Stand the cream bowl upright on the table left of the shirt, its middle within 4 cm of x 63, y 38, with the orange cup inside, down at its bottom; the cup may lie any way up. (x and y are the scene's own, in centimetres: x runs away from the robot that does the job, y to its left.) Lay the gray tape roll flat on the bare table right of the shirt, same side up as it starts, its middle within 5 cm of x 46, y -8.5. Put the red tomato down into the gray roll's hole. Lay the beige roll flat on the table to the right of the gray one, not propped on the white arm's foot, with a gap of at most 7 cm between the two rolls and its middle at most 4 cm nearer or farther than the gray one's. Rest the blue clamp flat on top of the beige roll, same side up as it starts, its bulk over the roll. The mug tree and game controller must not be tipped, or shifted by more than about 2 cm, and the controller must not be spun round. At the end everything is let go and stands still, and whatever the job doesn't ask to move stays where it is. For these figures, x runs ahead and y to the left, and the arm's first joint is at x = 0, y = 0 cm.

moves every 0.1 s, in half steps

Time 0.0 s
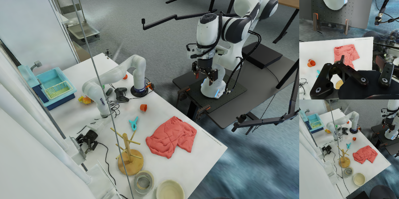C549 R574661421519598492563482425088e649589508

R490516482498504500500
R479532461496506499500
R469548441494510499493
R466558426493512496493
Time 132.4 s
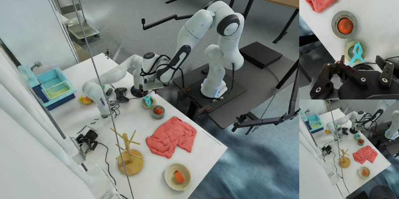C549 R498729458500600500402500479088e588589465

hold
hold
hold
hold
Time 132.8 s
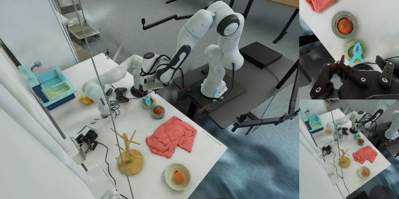C549 R498729458500600500402500479088e588589465

done
